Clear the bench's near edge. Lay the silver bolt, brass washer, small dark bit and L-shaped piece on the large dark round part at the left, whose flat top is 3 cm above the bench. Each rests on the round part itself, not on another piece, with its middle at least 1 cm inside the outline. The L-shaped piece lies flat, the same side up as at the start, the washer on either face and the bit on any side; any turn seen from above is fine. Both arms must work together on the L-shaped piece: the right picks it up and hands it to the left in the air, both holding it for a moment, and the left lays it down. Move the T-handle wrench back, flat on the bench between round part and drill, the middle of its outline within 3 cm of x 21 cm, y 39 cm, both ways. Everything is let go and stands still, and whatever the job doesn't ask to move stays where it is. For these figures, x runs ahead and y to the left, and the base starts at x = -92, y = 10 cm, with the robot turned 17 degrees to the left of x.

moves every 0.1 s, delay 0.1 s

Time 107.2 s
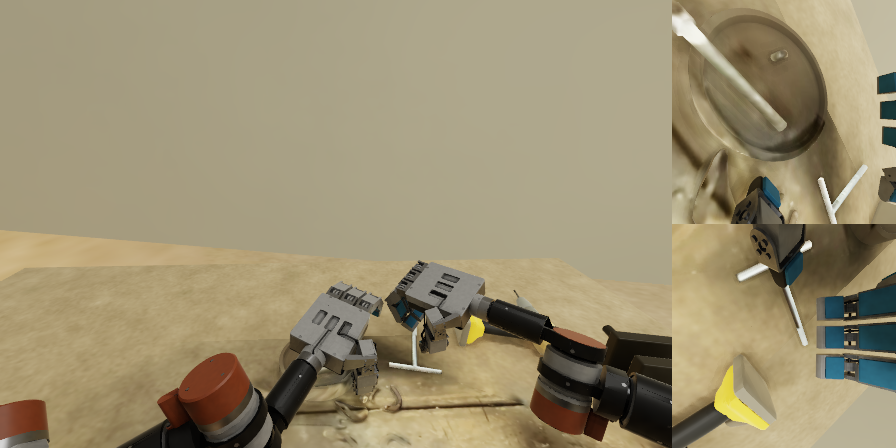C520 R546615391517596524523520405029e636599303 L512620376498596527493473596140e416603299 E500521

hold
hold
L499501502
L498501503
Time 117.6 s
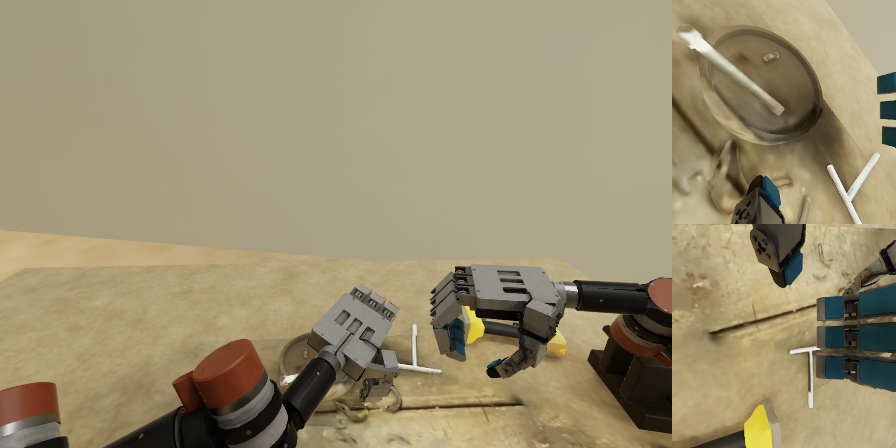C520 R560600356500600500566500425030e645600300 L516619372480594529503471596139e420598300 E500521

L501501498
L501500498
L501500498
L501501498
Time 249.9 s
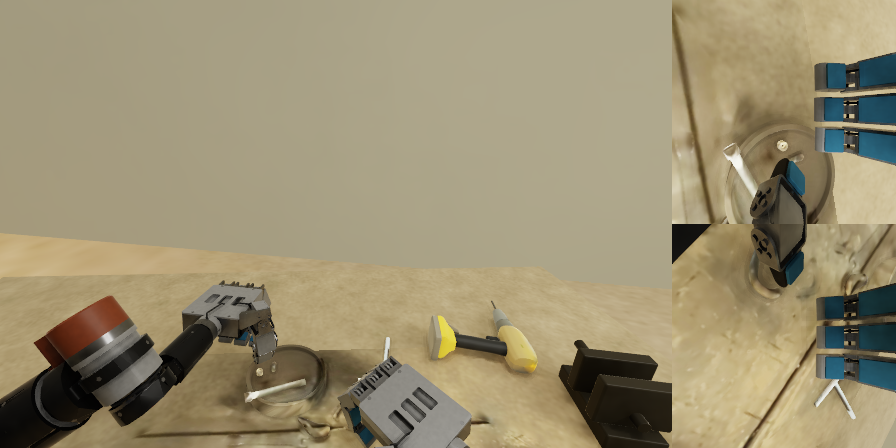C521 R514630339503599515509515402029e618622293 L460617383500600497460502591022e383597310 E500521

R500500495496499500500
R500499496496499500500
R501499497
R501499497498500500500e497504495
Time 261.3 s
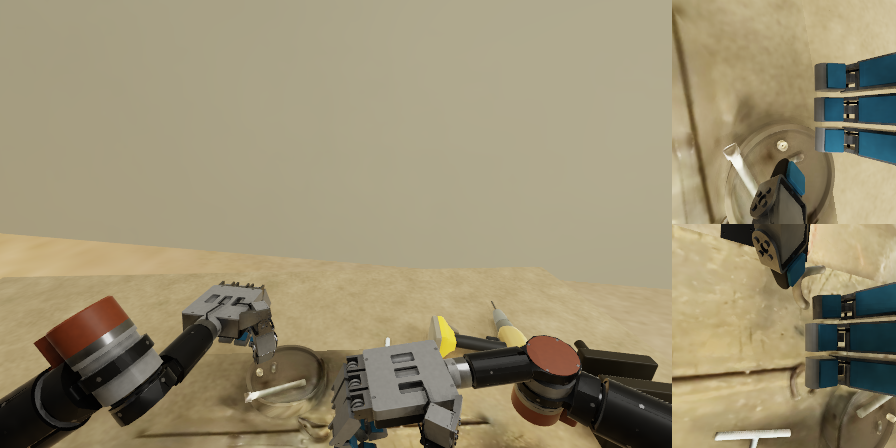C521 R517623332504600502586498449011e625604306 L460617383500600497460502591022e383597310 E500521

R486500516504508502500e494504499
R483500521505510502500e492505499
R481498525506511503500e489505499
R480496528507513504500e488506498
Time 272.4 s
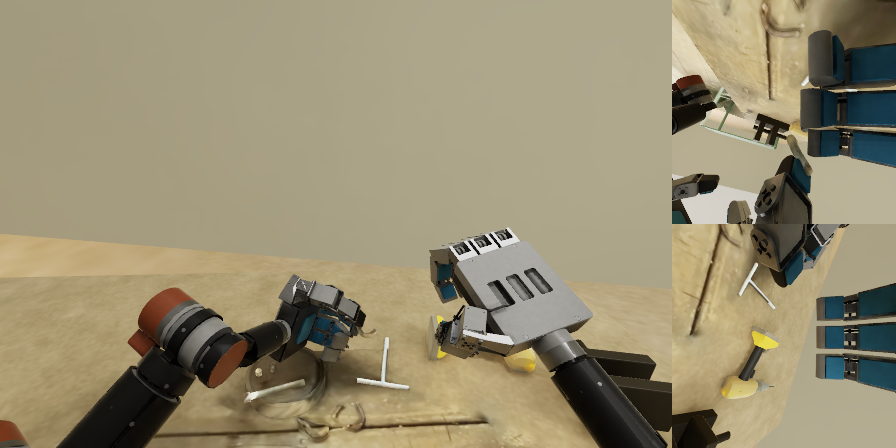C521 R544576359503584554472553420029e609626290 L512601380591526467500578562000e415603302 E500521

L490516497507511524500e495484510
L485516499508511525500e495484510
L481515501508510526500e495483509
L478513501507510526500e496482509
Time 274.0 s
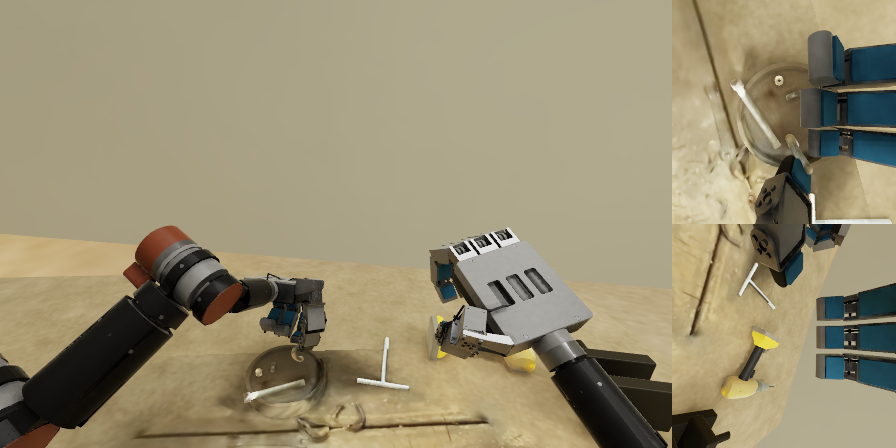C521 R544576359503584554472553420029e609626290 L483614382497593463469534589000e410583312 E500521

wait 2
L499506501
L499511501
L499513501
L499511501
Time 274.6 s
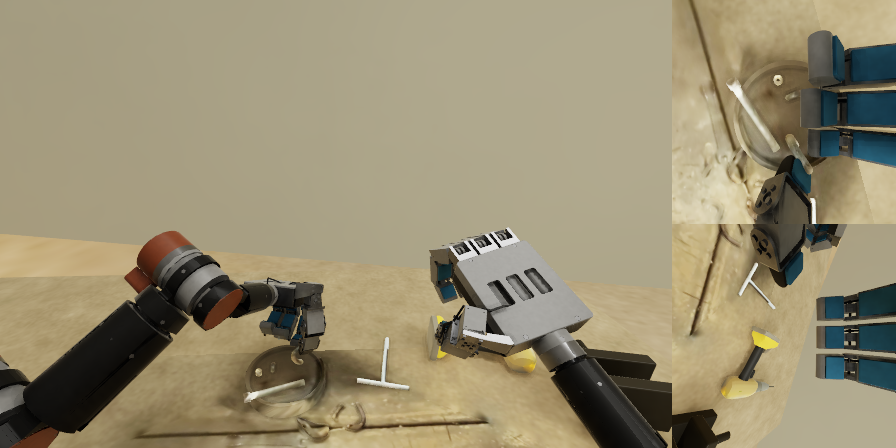C521 R544576359503584554472553420029e609626290 L483617383496593463469534589000e409584312 E500521

L499507501
L499507500
L500508500
L500508500
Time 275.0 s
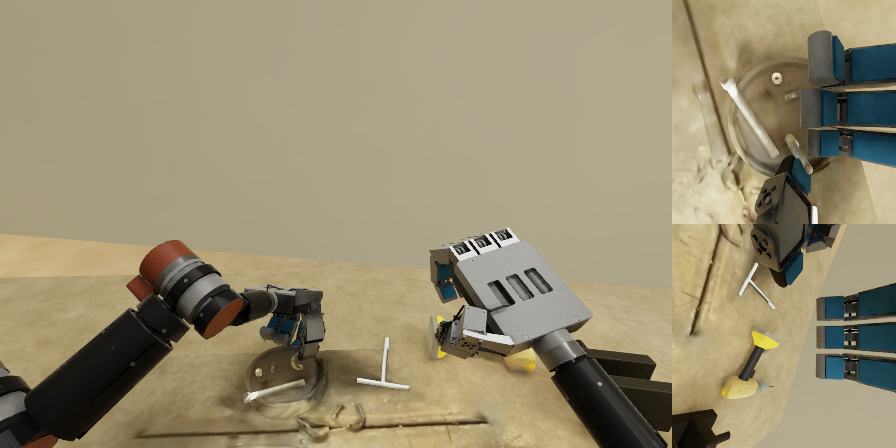C521 R544576359503584554472553420029e609626290 L482621383496593463469534589000e409586311 E500521

L500505500
L499502502
L498501504
L498501505
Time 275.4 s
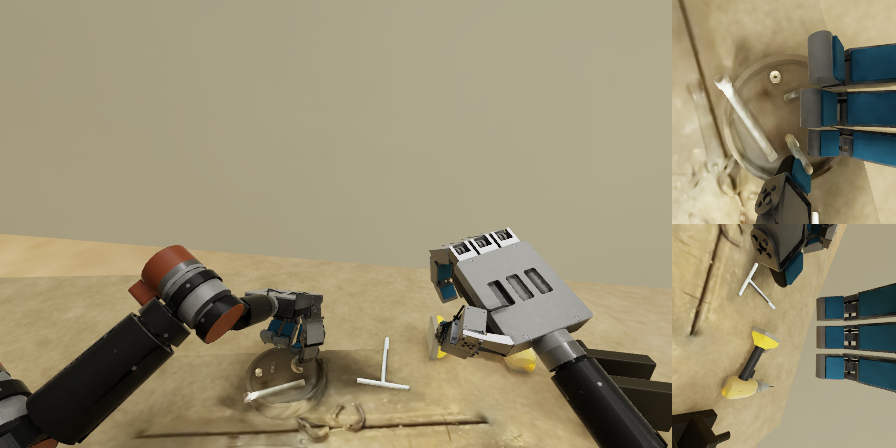C521 R544576359503584554472553420029e609626290 L482623384496593463469534589000e409587311 E500521

L499501505
L499501505
L499501504
L499501502
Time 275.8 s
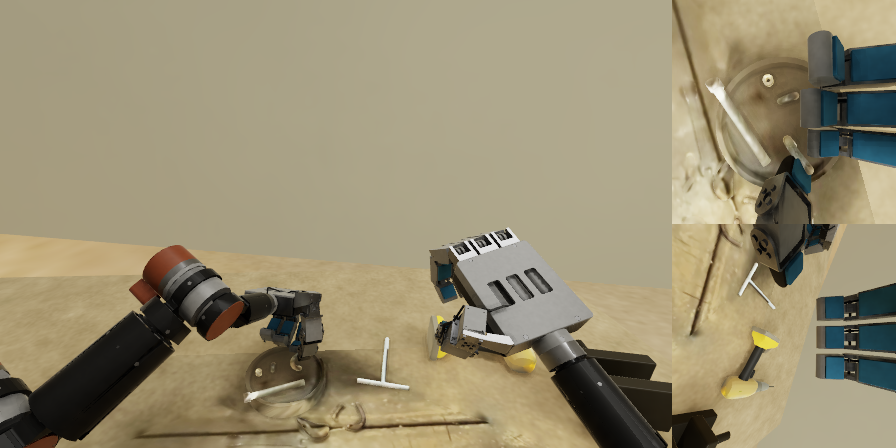C521 R544576359503584554472553420029e609626290 L481623386496593463469534589000e409587311 E500521

L499501502
L499501503
L499501503
L499501502
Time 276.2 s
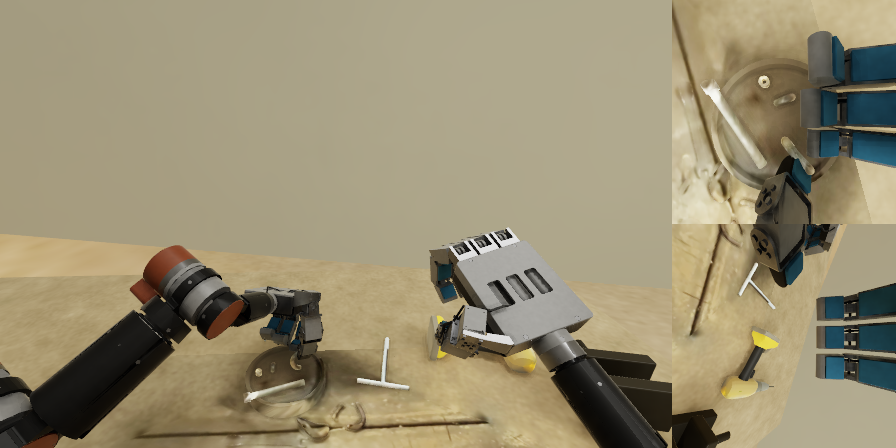C521 R544576359503584554472553420029e609626290 L481623387497593463469534589000e409586311 E500521

L499501502
L499501502
L499501502
L499500502
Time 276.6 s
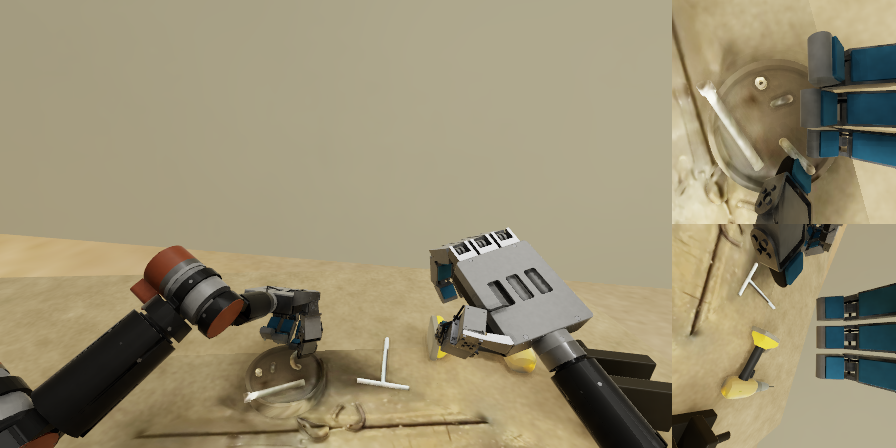C521 R544576359503584554472553420029e609626290 L481624388497593463469534589000e409586311 E500521

L499500502
L499501502
L499501502
L499501502
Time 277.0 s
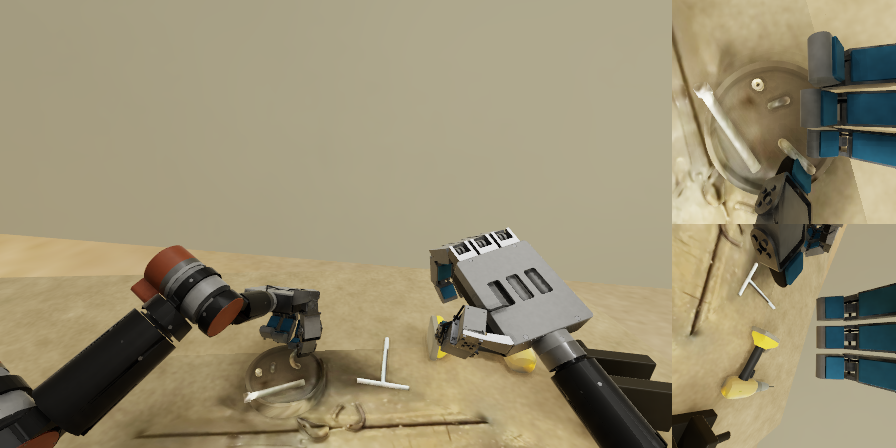C521 R544576359503584554472553420029e609626290 L481624389497593463469534589000e409586311 E500521

L499501502
hold
hold
hold
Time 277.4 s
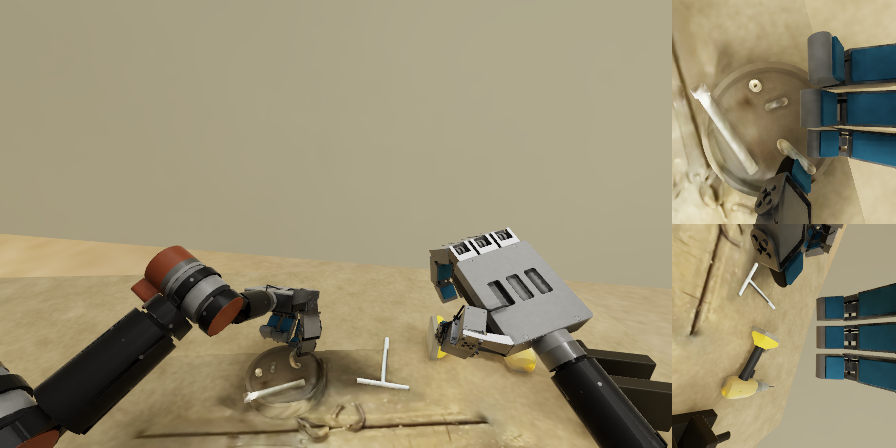C521 R544576359503584554472553420029e609626290 L480624389497593463469534589000e409585311 E500521

hold
hold
L499498501499500500520
L498496503499500500520
L499496502500500500512
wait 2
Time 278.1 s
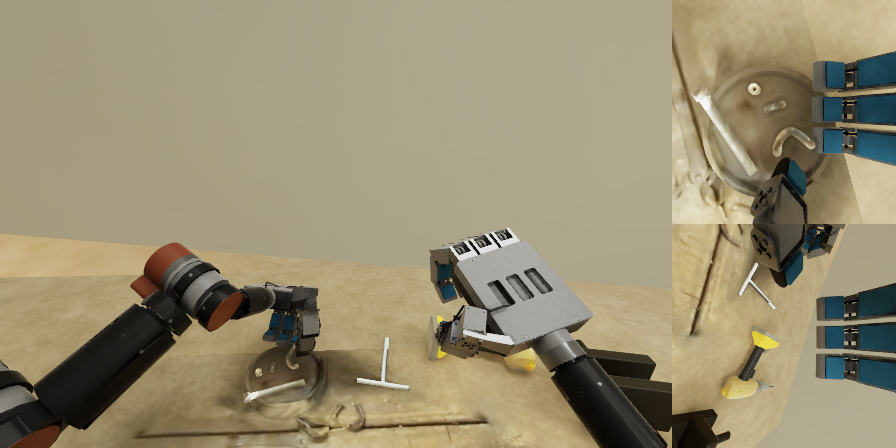C521 R544576359503584554472553420029e609626290 L480623390496593463469535588017e410584311 E500521

hold
hold
L501500502
L502500505
L502500506
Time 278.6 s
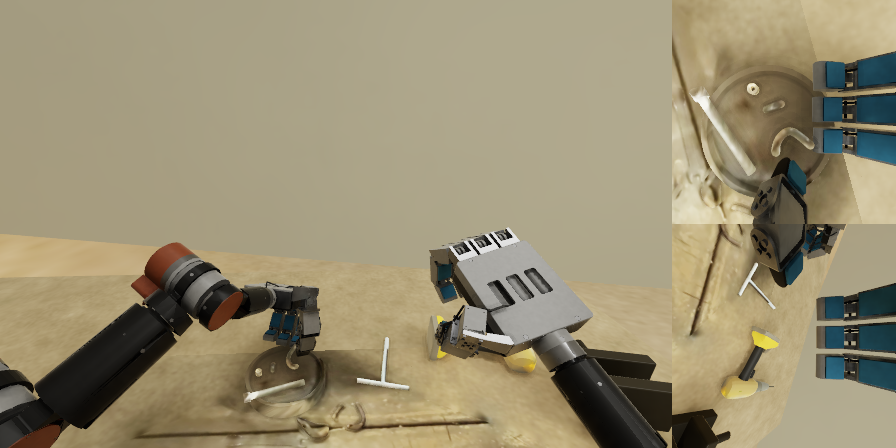C521 R544576359503584554472553420029e609626290 L480623391496593463469534589017e410584311 E500521

L502499506
L501486505
L501473503
L500459496500500500512
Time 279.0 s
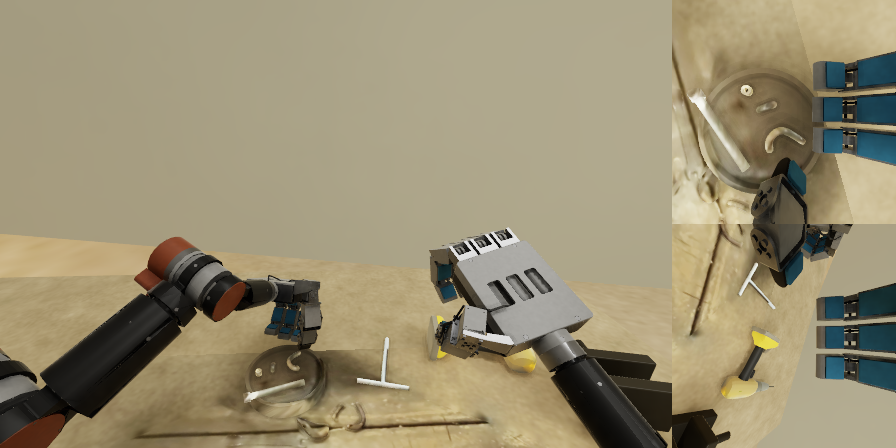C521 R544576359503584554472553420029e609626290 L480620393496593463469534588017e412579312 E500521

L498449490500500500512
L498468494501500500506
L500491499
hold
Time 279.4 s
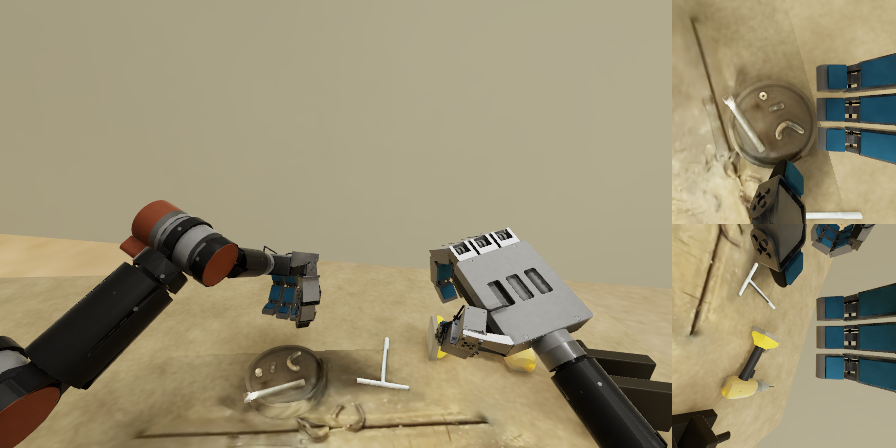C521 R544576359503584554472553420029e609626290 L480605391496593463469534589028e412573312 E500521

hold
hold
hold
hold
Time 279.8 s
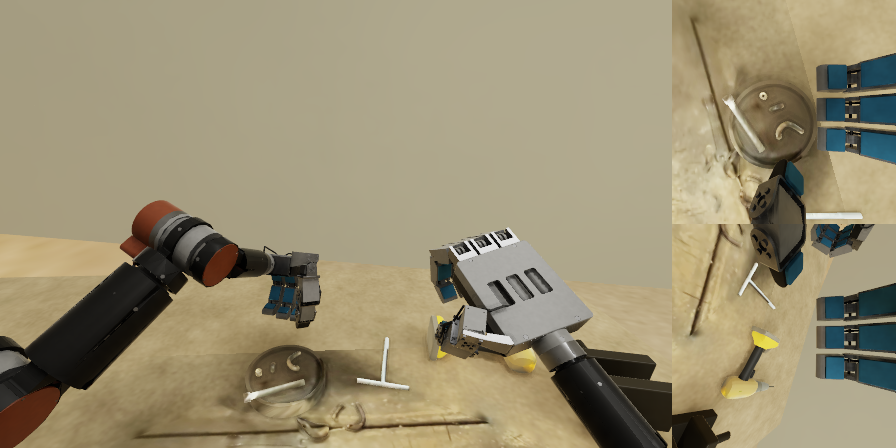C521 R544576359503584554472553420029e609626290 L480605391496593463469534589028e412573312 E500521

hold
hold
hold
hold
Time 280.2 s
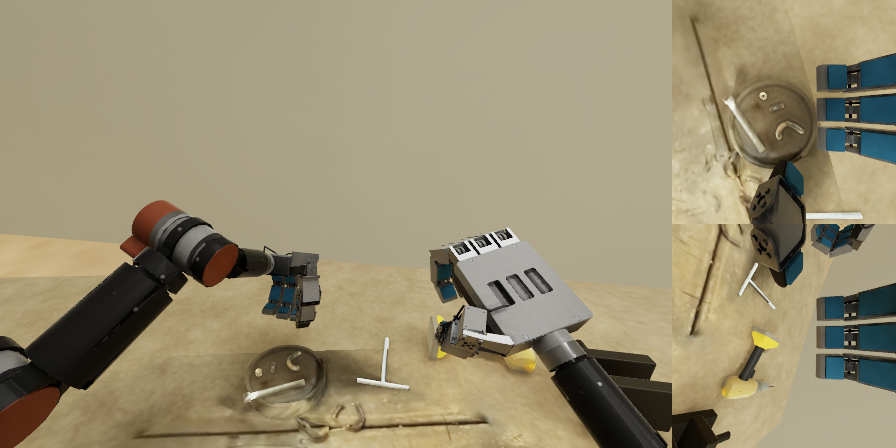C521 R544576359503584554472553420029e609626290 L480605391496593463469534589028e412573312 E500521

hold
hold
hold
hold
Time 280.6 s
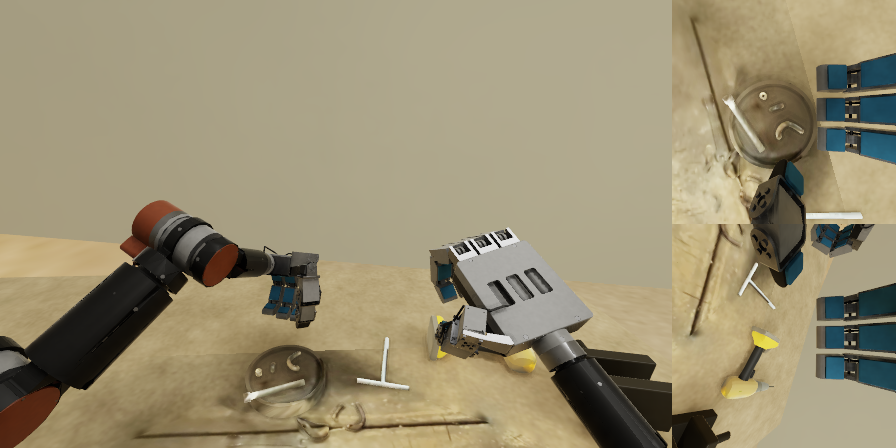C521 R544576359503584554472553420029e609626290 L480605391496593463469534589028e412573312 E500521

done
